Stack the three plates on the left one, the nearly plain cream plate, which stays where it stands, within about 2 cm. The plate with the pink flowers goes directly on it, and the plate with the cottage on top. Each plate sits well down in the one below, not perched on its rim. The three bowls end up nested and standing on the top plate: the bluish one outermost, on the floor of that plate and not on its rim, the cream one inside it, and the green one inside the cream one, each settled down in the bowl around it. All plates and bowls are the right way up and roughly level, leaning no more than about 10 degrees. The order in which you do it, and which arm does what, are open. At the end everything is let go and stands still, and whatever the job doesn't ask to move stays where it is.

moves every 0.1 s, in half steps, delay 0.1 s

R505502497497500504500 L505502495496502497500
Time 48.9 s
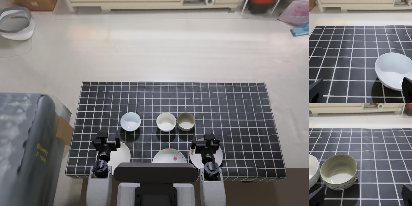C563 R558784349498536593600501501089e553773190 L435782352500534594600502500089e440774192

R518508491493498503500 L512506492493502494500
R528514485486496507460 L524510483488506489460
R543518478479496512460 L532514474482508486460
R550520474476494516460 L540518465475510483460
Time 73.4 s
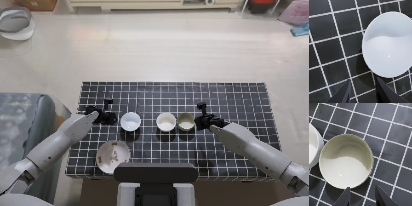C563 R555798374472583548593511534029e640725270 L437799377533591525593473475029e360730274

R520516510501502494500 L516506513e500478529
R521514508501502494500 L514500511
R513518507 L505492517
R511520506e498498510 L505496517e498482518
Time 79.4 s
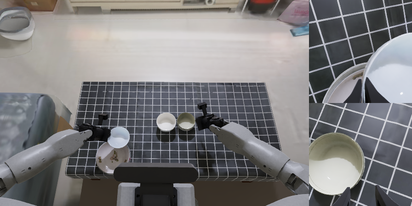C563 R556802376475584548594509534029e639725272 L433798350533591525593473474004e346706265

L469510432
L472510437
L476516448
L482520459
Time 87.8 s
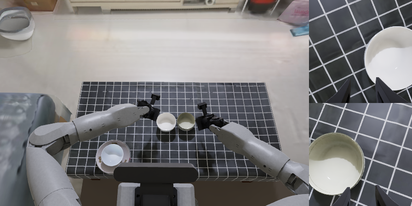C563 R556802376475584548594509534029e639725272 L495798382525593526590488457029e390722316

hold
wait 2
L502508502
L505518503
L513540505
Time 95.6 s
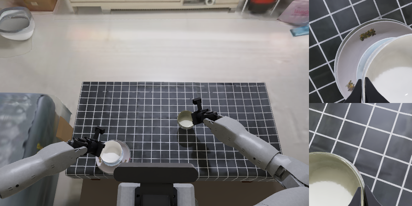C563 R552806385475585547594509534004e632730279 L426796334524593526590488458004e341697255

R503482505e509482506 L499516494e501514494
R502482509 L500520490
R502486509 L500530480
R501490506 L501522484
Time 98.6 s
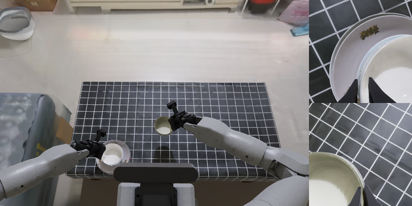C563 R516789369464584540583509555004e626729290 L426804334525593526589488457013e342701256

R432488476500490498496 L498494500
R445494478500492500496 L498494500
R439496469500490502496 L500486502
R439500469500490500496e473496533 L498478502
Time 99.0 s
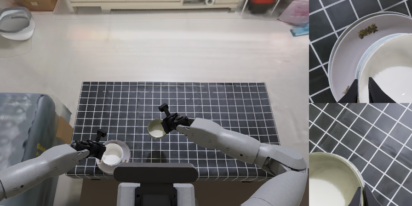C563 R505787365462584539580509560004e622730296 L427803333525593525589488456013e342700255

R430500465498488500496e467496540 L497470504
R453490482500492500496 L497478504
R442486482502492502496 L493476505498498498500
R438492475502490500496 L487470503497498495500
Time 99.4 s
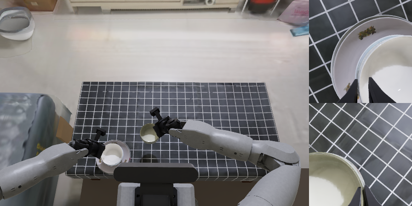C563 R495787360460584536576509564004e616730301 L427799333526593525589487457013e341698254

R427498467500488498496e457498540 L480464506497500493500
R448500473498490498496e472486537 L482474509
R445486480500490502496 L478480508497498493517
R441484482502492500496 L474480507494498489517
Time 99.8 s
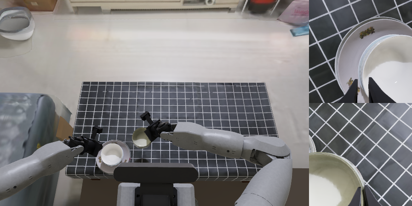C563 R484787355458585532572510569004e610730307 L425794334531592523588481457019e340695251

R432492474502490498496 L463478511493498486510
R448500473500492500496e466496528 L465484513497498493500
R442500465498490502496e463494529 L465488511496498491500
R438492475500490500496 L466488507491500482500
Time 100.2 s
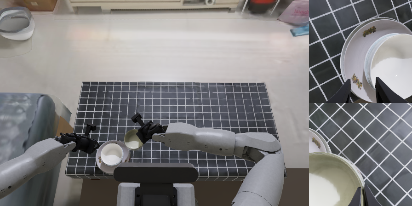C563 R474786350456585530569510572004e603730311 L420791335539590518586471458029e339692248

R430490475502488500496 L454488513492498480500
R448494477502490500496 L458494514497496493500
R447498469500490500496 L465492511496498491500
R441500467500490498496 L468488508491500482500
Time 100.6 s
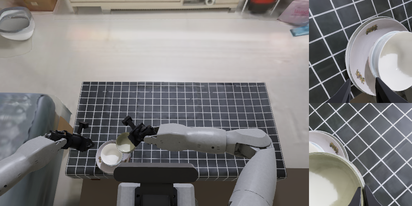C563 R464784347454584529565509575004e596731315 L414790336548587514583461461029e339690247

R432500465500488498496e441502527 L452488515491498482500
R422506461498488500496e435506525 L452488517491498484500
R426508464500490502496 L457486511491500484500
R446508475500492500496 L467490512496500489500
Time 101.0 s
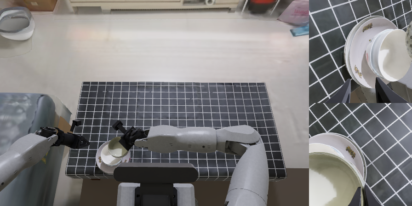C563 R451785342453584527560508579004e586732319 L406787338561579507575445464029e339690246

R466526479 L478494510497498493500
R475534483 L487496505497498493500
R479536483 L489496504
R486528487 L491498502
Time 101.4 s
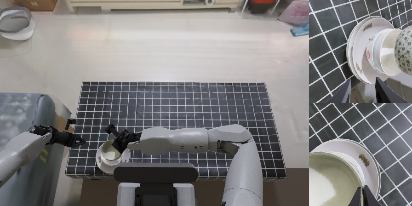C563 R446789339454585526559508581004e579734320 L403786339564576506573441466029e339690246

R486522489 L496498501
R488520487
R492520490
R494520491
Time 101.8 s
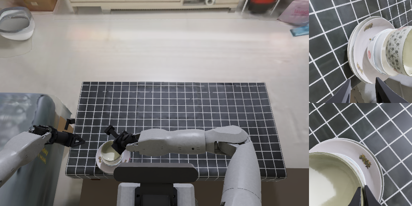C563 R445792339454585526559507580004e578736319 L403786339564576506573441466029e339690246

R492520488
R492518488
R494518491e497522485
R496512491e499520485
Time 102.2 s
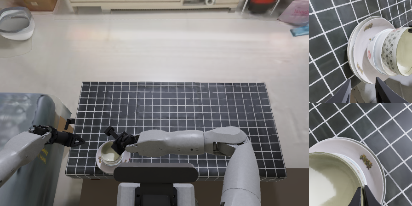C563 R444795339453584526559507581004e577737319 L403786339564576506573441466029e339690246

R499510487
R500508490
R499504494
R499504494
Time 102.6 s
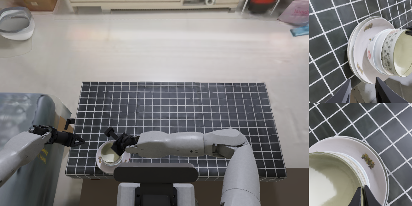C563 R444796338453585525559508580004e577739317 L403786339564576506573441466029e339690246

R499502496
R499502496
R499502496
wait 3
R500508500500498502496
R498514500497498504496
R502522500
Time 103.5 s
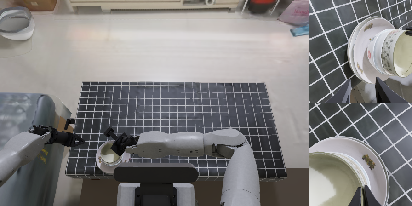C563 R443797337452584524557509582004e577740317 L403786339564576506573441466029e339690246

R503526505
R504524503e501520484
R502518502e502522482
R500512498498502502514
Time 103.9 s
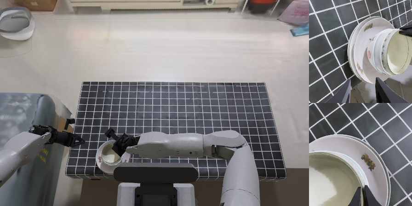C563 R443800338452584525558509581004e577741316 L403786339564576506573441466029e339690246

R503510496498502502509
R502504498498500500507
R503502505
R505498505
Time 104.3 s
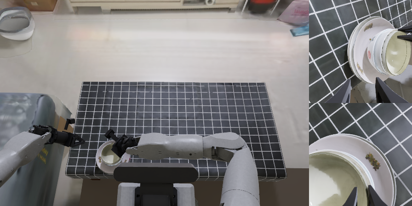C563 R443801337451584523557511581012e577743314 L403786339564576506573441466029e339690246

R503494505
R505476507
R507460506
R517440518500500500517
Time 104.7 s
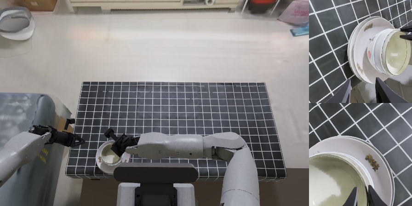C563 R442798337451584523558511581012e577742315 L403786339564576506573441466029e339690246

R524428532500500500517
R537432549502502498511
R544438556
R538460543e530432535
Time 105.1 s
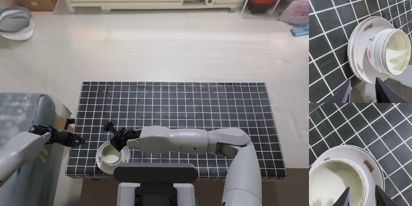C563 R444783341449583523556512582028e580736318 L403786339564576506573441466029e339690246

R528476530e524434534
R516486520
R509492514
R506504501
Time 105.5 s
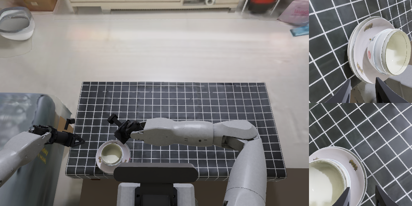C563 R449777348451584525558510581029e584727323 L403786339564576506573441466029e339690246

R504506499
R504506499
R504506501
R504506501
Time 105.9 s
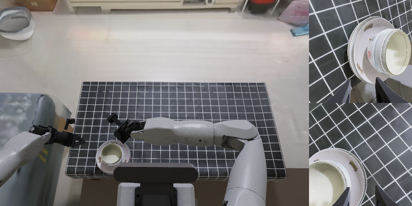C563 R449777348451583525558510581029e584727323 L403786339564576506573441466029e339690246

R502504500
hold
hold
hold
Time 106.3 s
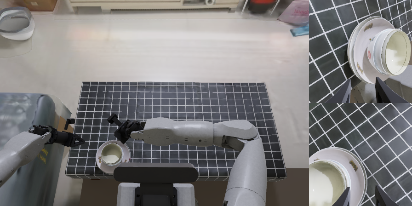C563 R449777348451583525558510581029e584727323 L403786339564576506573441466029e339690246

hold
hold
hold
hold
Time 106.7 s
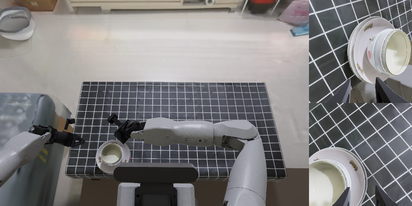C563 R449777348451583525558510581029e584727323 L403786339564576506573441466029e339690246

hold
hold
hold
hold
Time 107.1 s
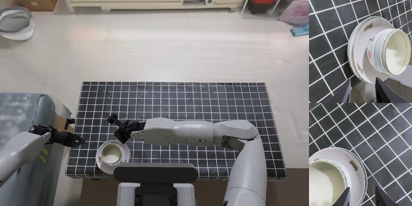C563 R449777348451583525558510581029e584727323 L403786339564576506573441466029e339690246

done
